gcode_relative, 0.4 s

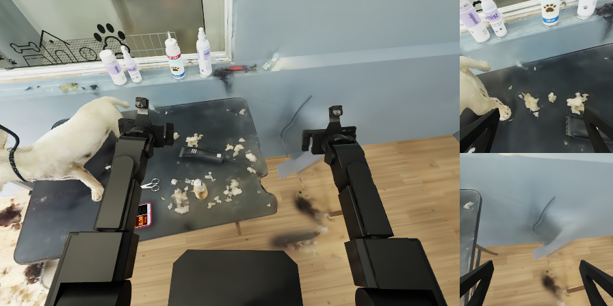R 598 -259 180, 82 -6 -56, 1 -99 12, 99. L 608 271 200, 84 9 -53, 1 -99 -15, 99. Base. Camera 217 26 709, 50 0 -87, 1 -100 0

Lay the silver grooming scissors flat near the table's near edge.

T1 G91 G1 X0.0 Y0.0 Z0.0 A0.0 B0.0 C0.0 S99.8
T2 G91 G1 X0.0 Y0.0 Z0.0 A0.0 B0.0 C0.0 S99.4
M100 (base) 4.4 1.5 -0.1
